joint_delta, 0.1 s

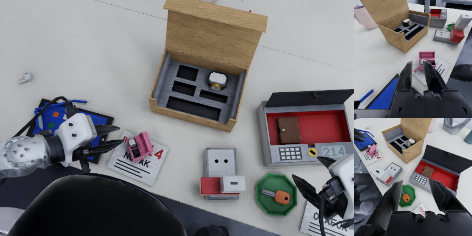R joints 7 -73 -25 -18 47 35 55, 249 -218 129, 48 62 -62, 78 -62 -2, 51. L joints -28 100 -78 -29 -54 -31 2, 209 126 70, 60 -66 -45, -75 -67 -2, 20. Camera 96 -36 669, 29 10 -95, 33 -94 0

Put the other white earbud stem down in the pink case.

R500500500500500500500499 L458579525499400578409499
